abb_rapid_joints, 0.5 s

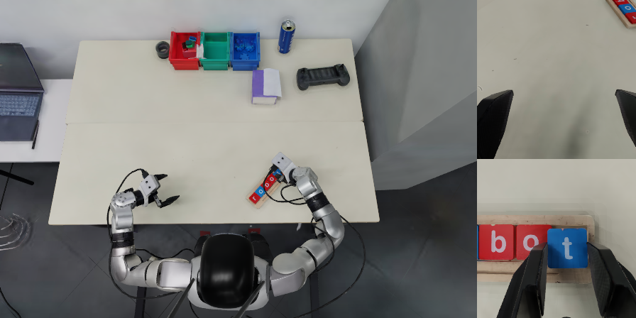R joints -56 -57 48 10 40 51 37, 348 -161 31, 31 40 -86, 77 -64 -2, 31. L joints -4 56 16 0 -27 22 -73, 272 221 102, 44 -75 -50, -84 -54 7, 83. Camera 46 -23 1127, 31 1 -95, 2 -100 -1
T_ROB_R: MoveAbsJ [-56.4,-56.9,47.6,10.4,39.7,50.9,36.8], vmax, fine, tool0;
T_ROB_R: g_MoveTo 31.0;
T_ROB_L: MoveAbsJ [-4.5,56.3,15.7,0.4,-27.2,22.4,-73.4], vmax, fine, tool0;
T_ROB_L: g_MoveTo 82.8;

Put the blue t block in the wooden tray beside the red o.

T_ROB_R: MoveAbsJ [-56.0,-56.6,47.4,12.0,39.4,50.1,36.7], vmax, fine, tool0;
T_ROB_R: g_MoveTo 26.2;
